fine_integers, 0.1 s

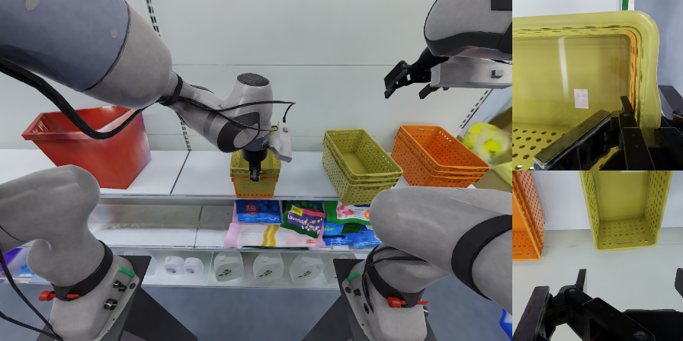R 349 -435 390, 47 0 -88, 1 100 1, 88. L 291 -40 135, 14 -1 -99, -99 1 -14, 8. Camera -208 -53 638, 73 2 -69, 2 -100 -1
34944,-43535,39006,172,26530,58,8800,29118,-3971,13489,-21399,21623,-1620,801

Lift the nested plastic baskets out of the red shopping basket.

34945,-43534,39010,172,26529,58,8369,29116,-3975,13491,-21400,21626,-1621,474
